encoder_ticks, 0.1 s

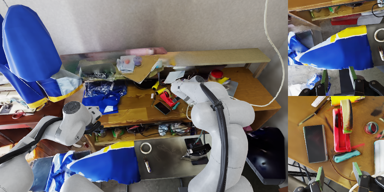R joints 3 25 -4 -114 36 153 -66, 683 -264 136, 32 23 -92, 59 -80 0, 64. L joints -35 -55 43 -161 41 120 -21, 348 321 257, 17 0 -99, 1 -100 1, 48. Camera -101 41 1079, 67 -3 -75, -6 -100 -1
2077,2333,2003,755,2453,3791,1296,64,1655,1424,2539,218,2509,3410,1804,48

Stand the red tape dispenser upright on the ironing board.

2085,2358,2002,781,2457,3801,1324,64,1655,1424,2539,218,2509,3410,1804,48
